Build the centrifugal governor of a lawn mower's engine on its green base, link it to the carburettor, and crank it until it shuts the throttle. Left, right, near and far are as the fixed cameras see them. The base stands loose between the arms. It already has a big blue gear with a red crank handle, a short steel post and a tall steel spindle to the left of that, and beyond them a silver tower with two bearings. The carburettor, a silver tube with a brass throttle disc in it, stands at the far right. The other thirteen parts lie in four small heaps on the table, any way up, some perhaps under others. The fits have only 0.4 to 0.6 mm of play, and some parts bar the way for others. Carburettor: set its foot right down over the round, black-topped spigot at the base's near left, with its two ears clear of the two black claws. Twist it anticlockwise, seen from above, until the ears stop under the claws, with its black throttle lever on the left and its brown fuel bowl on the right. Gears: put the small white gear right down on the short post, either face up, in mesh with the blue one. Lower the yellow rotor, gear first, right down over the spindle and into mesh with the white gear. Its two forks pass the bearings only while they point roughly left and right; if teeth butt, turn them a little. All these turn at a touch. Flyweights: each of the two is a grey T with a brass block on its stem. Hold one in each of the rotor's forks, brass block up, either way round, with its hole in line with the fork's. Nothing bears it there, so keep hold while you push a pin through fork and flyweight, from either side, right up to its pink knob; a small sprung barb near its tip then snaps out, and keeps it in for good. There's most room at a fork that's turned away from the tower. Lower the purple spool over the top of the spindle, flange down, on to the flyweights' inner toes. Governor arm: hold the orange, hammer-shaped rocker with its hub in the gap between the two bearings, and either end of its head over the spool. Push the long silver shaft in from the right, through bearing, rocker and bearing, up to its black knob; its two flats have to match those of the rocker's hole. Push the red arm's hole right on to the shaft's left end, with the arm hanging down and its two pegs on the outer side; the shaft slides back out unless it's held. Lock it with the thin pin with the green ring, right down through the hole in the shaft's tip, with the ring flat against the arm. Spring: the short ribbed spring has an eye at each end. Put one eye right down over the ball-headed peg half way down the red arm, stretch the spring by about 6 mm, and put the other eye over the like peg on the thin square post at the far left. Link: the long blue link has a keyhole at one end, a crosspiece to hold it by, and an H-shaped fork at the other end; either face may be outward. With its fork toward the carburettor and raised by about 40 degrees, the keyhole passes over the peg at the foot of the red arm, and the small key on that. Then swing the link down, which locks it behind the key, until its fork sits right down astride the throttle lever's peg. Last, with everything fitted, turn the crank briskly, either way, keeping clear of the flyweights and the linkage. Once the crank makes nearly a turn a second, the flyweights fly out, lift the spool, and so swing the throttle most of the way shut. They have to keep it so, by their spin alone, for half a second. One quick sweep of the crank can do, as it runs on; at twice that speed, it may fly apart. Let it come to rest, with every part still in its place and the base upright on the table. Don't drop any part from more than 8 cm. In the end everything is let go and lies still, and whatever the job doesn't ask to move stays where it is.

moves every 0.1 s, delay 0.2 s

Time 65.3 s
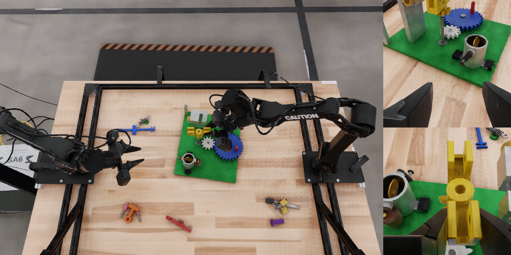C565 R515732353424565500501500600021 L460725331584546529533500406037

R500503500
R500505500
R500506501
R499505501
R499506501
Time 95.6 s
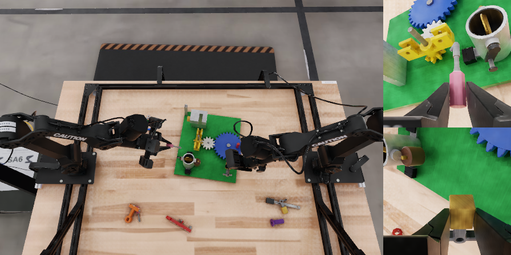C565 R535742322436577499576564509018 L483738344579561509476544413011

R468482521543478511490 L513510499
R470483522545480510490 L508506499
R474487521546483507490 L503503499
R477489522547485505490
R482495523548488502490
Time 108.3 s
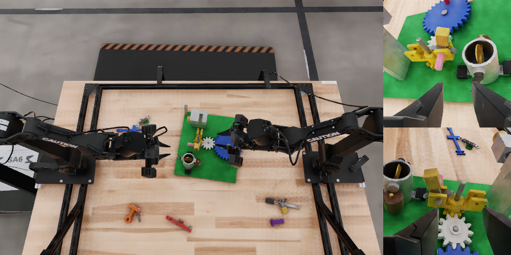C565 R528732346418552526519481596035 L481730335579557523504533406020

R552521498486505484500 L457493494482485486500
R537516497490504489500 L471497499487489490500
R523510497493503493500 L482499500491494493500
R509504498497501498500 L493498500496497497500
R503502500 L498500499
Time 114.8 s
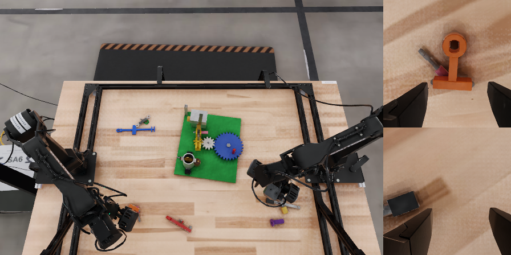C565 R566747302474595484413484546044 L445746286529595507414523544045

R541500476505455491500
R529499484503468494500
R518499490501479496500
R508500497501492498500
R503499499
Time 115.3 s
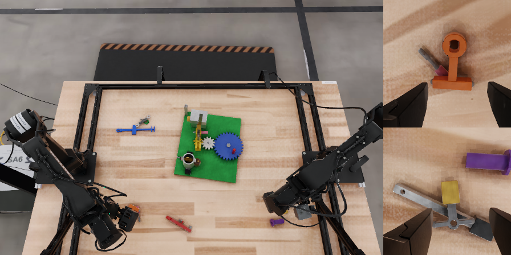C565 R583748290500598482403496478044 L445746286529595507413523544045

hold
hold
hold
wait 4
R500505499500499500482 L502504500500501501472
R500508498499498501482 L504508500501502502472
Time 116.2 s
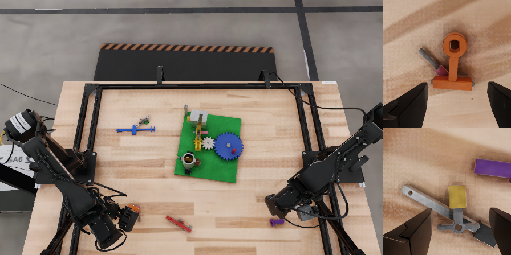C565 R585747289503599483404498471044 L445746286529595507413523544045

R501515497499498501489 L506515501501502504482
R502519495500498501500 L507520502501503506500
R503518496 L506519502500502504500
R501513497 L504515501
R500510498 L502511501
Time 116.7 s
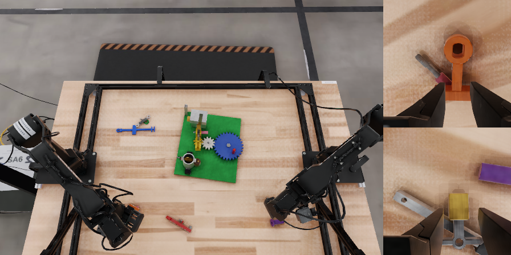C565 R585753287502598483405497469027 L448752286524597507414518547017

R501510498 L502510501
R501507499 L501508501
R500504500 L501505501
R501502500 L500502501
hold
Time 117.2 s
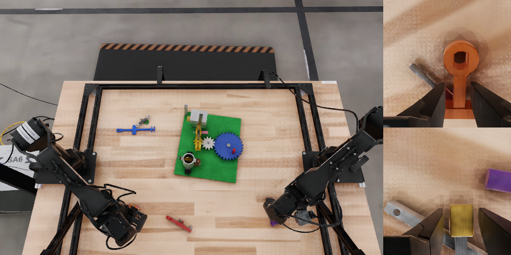C565 R585758286502598483405497469027 L449757286524597506414518547017

R500501500500499500479 L499502501501500501483
R500501501500499500479 L499501501501500501483
R501501500500500500489 L500500500500500501493
R500500500500500500489 L499501500500500501493
R500500500500500500489 L500500500500500500493
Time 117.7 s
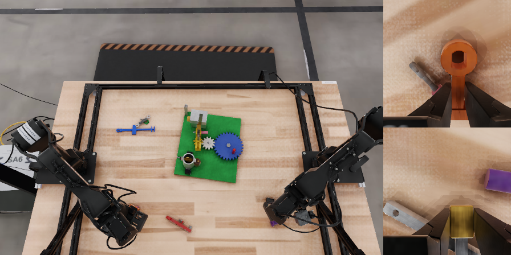C565 R585758286502598483405497468018 L449758287523597507414517547008

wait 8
R501495500 L500495500
R500490501 L500490500
R500481500 L501480500
R500474500 L500474500
R499479500 L500479499
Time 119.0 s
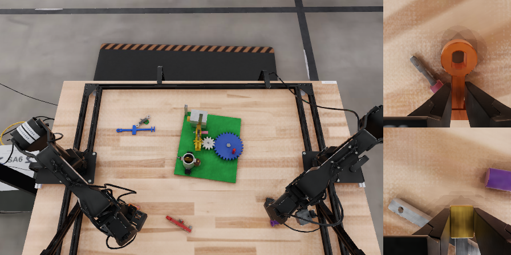C565 R586757287503599483405497468018 L449756287522597508413516547008

R499486499 L500487500
R499494499 L501494500
R499497499 L501496499
hold
hold
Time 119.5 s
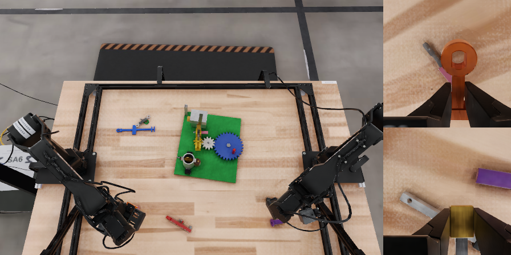C565 R585749287502598483405497468018 L449748287523597507414517547008

hold
R490497498499508501490 L504498500497492500492
R482496497498517502490 L507496500495484500492
R465494495494533503490 L513494502492469501492
R453492494491544504490 L516493504489457502492
R447495498489550503490 L519494505488451502492
R447499501489550502490 L518496506489451503492
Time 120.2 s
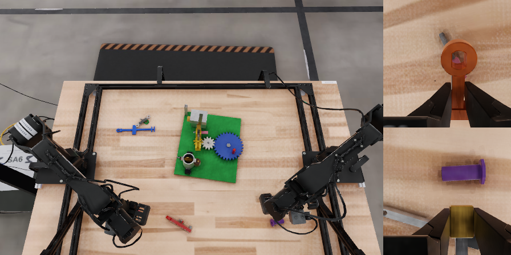C565 R576747285493597479400493500018 L452746288520598506404519519008

R449507507488550501490 L518501507490452503492
R451512509486549501490 L518503509490452503492
R463517510488539500490 L517508510492451504492
R473519508491529500490 L516511510492451505492
R487518504495514500490 L515514512493451506492
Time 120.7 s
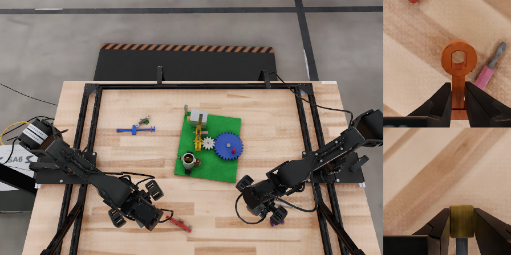C565 R553749287471593476430496572018 L460746291513599504419513443008

R495515502498504500490 L514516513494451506492
R499509500 L511519511496460505492
R500505500 L509521508497470504492
L505518504498485502492
L501515501499494501492
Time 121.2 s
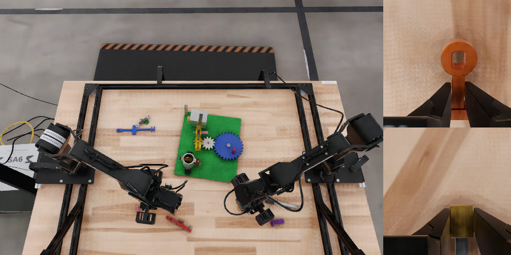C565 R546757290465591477451503587018 L467753297502600501488501401008

L500510500
L500506500
L500503500
hold
hold
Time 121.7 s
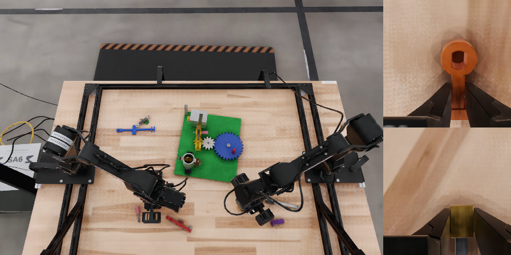C565 R546757290465591477451503587018 L468759298500600499501499400008

hold
hold
L499501501
R500500500501500500514 L499501500501501500514
R500500500500500500513 L500501500500500500513
R500500500500500500510 L500501500500500500511
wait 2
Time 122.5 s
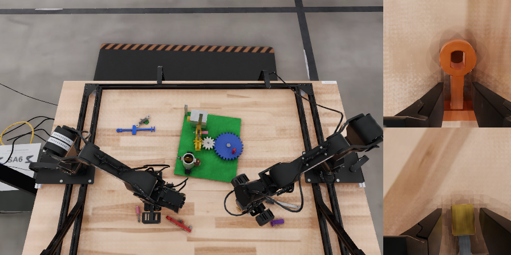C565 R546757289465591477450503587029 L468760297500600499500499400019

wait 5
R501495501 L499494501
R503491502 L499488500
R506482504 L498476500499502500500
R507474506 L496468501497504500500
R501481502505500492516 L478477505485519500525
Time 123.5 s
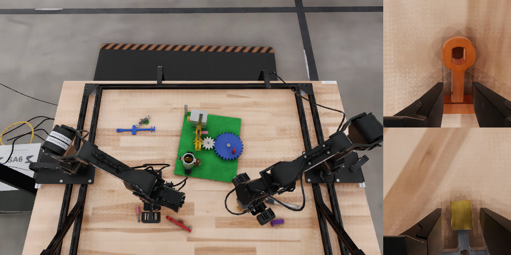C565 R547755290465591477451503587029 L468757298500600499500499400020

R493491497510500483516 L460492509474534499525
R491497494513500478509 L458502505469541493515
R491499496514501477500 L468502499467540486500
R494499497514500477500 L481502495468536479500
R496499498515500477500 L489503494469533474500
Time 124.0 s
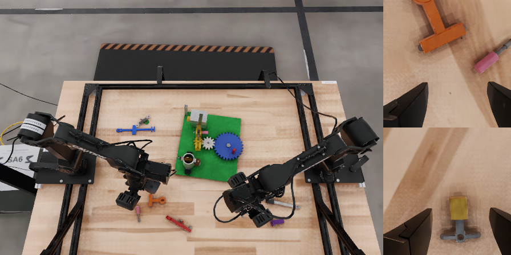C565 R546748289487599490451503587044 L454750300497593465456467416044

R499499499515499478500 L499502495472527469500
R501498500514499479500 L505500497474522467500
R502498500510499485500 L506499500482514474500
R502498501506500490500 L505498501489507483500
R501500501503500496500 L502499500496503492500
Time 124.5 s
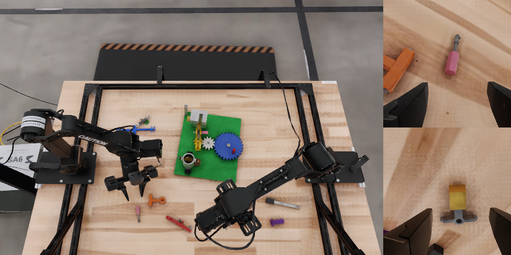C565 R545748289525596513451501587044 L452751298508564423410472467044

L500500499499501497500
L500500499
hold
hold
hold
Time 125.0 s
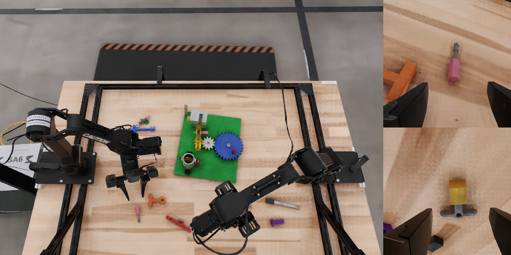C565 R545748289530594517451500587044 L452751298511557419406480473044

R501504500500499500486 L501502497503502497479
R502508501500498500486 L501505493507505494479
R504515502500496500491 L501511487512508490486
R505518503500495500500 L501514483515510488500
R504516504500497500500 L501513485511507491500
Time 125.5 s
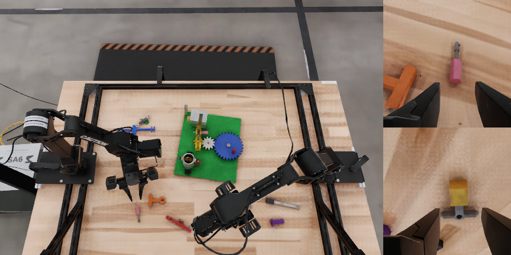C565 R546750289530594518450500586032 L453752296511562422404487477025

R503512503 L502510489505503495500
R502510502 L501508492
R502509501 L500507492
R502506501 L501505495
R501504501 L501504497
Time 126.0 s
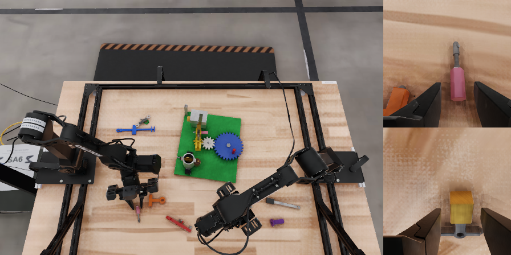C565 R547757290529594518446500584031 L453758290512570430401500484023

L500502499
hold
R501501500500499500475 L499501500500500500477
R501501500500499500475 L499501500500500500477
R500500500500500500486 L499501500500500501488
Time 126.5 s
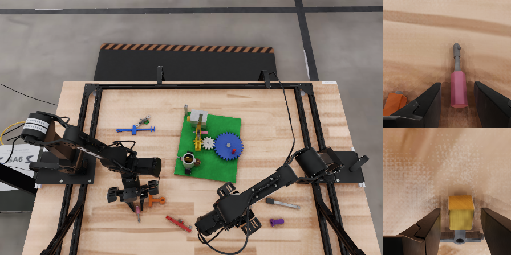C565 R548759291529594518447500585031 L454759289512570430401500484023

R500500500500500500489 L500500500500500501490
R499499499500500500489 L500500500500500500490
R500500500500500500489 L500500500500500500490
hold
hold
